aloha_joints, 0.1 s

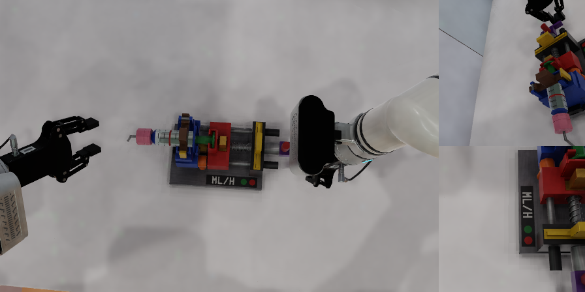R joints 50 94 -130 -62 -104 -67 125, 356 -123 46, 1 26 -97, 100 -2 0, 15. L joints 3 -89 100 85 78 48 -45, 363 207 135, 54 -62 -56, -71 1 -70, 36. Camera 158 9 917, 25 1 -97, 4 -100 0
[0.058, -1.561, 1.740, 1.484, 1.358, 0.844, -0.784, 0.57, 0.878, 1.633, -2.266, -1.088, -1.815, -1.163, 2.176, 0.23]

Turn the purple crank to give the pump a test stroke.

[0.058, -1.561, 1.740, 1.484, 1.358, 0.844, -0.784, 0.59, 0.896, 1.694, -2.266, -0.944, -1.807, -1.122, 2.086, 0.17]
